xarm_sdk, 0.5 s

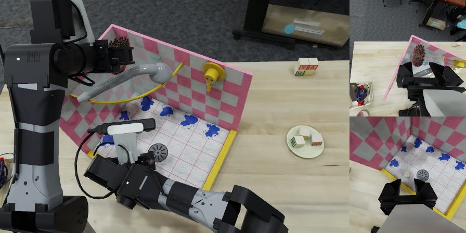R 297 209 85, 66 20 -72, 21 -97 -8, 53. L 452 226 349, 69 -13 -72, -7 -99 11, 73. Camera 8 7 843, 49 9 -87, 5 -100 -7
right.set_servo_cartesian([297.2, 208.7, 85.4, -173.5, -43.6, 7.5])
right.set_gripper_position(480)
left.set_servo_cartesian([451.7, 225.8, 349.5, 171.2, -43.6, 1.9])
left.set_gripper_position(664)

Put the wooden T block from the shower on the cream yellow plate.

right.set_servo_cartesian([302.8, 220.1, 77.5, -176.7, -45.9, 7.3])
right.set_gripper_position(487)
left.set_servo_cartesian([451.6, 225.7, 349.7, 171.3, -43.7, 1.8])
left.set_gripper_position(659)
